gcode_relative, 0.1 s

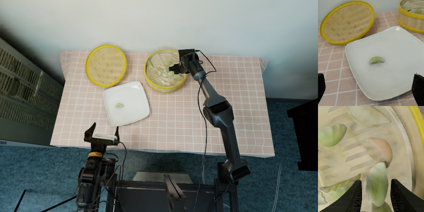R 530 -62 59, 30 11 -95, 15 -99 -6, 33. L 172 290 138, 92 -2 -38, -8 -99 -15, 99. Camera 26 34 917, 32 1 -95, 4 -100 0

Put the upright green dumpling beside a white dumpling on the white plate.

T1 G91 G1 X-0.2 Y-0.2 Z-0.4 A0.0 B0.0 C0.0 S32.0
